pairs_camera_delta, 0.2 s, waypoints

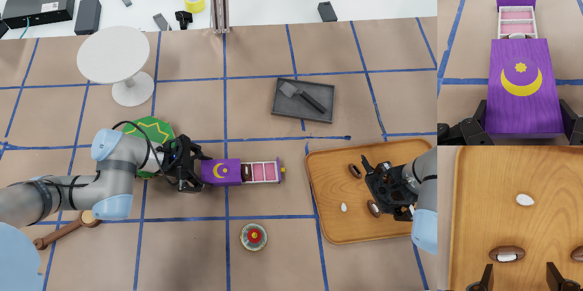R 414 137 718, 6 41 91, -27 -87 41, 56. L -26 77 808, 74 26 62, 2 91 -41, 71. Camera 796, -5 -41 -91

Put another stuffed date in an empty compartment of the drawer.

R: position x=+20 y=+7 z=-1 rotation rx=+0.0 ry=-0.3 rz=-0.7 grip=+1 | L: position x=+0 y=+0 z=+0 grip=-20
